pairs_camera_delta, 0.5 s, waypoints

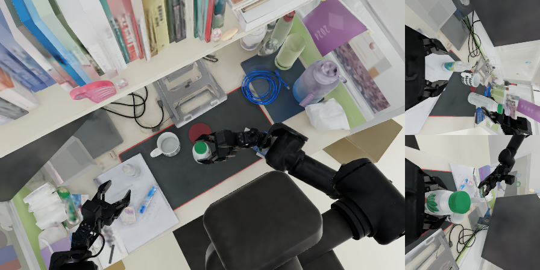R -8 55 1018, -86 23 46, -15 -97 20, 58. L -282 181 1016, 36 -66 66, 91 41 -8, 68. Camera 1154, 0 -19 -98

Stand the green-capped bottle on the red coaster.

R: position x=-1 y=-64 z=+12 rotation rx=+0.7 ry=+0.5 rz=-0.5 grip=-41 | L: position x=+0 y=+0 z=+0 rotation rx=-0.1 ry=+0.0 rz=+0.1 grip=+2
